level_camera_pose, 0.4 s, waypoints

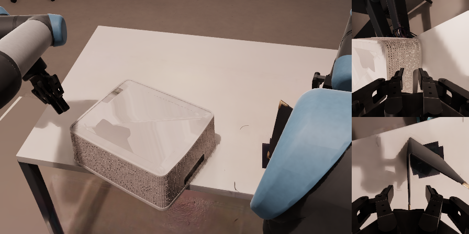R 375 563 672, 11 97 23, -91 0 42, 55. L -326 678 816, 54 76 -35, -64 64 41, 25. Camera 811, 0 66 75, 100 0 0
R594641418511597523409500542055 L419670454554576465436564541025

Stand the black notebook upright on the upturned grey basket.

R595651420511597524409500542003
